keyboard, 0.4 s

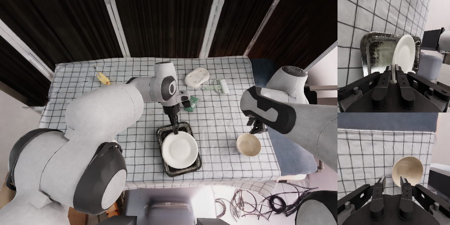R 379 734 258, 0 98 -21, 2 -21 -98, 36. L 30 782 259, 16 79 -59, 20 -61 -77, 7. Camera 854, 0 91 41, 100 0 0

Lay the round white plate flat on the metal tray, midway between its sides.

L> a1 f10 w3 x7
